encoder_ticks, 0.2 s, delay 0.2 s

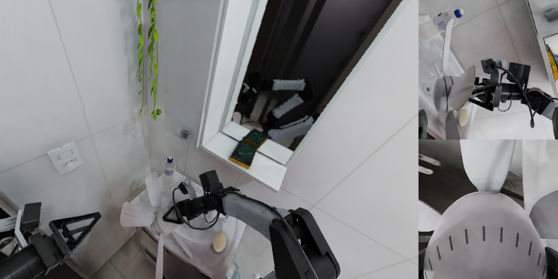R joints 5 92 51 -22 -49 3, 325 -76 162, 24 78 -58, 36 -63 -69, 87. L joints 13 59 45 -19 66 -35, 286 142 323, 55 -81 -22, -23 -39 89, 98. Camera 48 23 763, 67 -42 -61, -39 -90 19
2103,3090,2627,1801,1494,2079,87,2201,2725,2560,1837,2800,1650,98

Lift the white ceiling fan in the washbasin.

2054,3087,2592,1990,1299,2354,74,2201,2776,2482,2047,2876,1574,98
